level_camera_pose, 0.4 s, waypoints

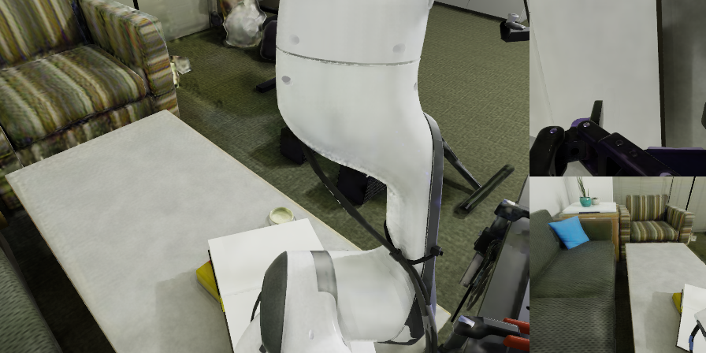R 37 655 292, -5 87 49, 13 49 -86, 89. Camera 756, 0 66 76, 100 0 0
R509664323495587549513549414089

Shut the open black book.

R507667325492586551513552415089
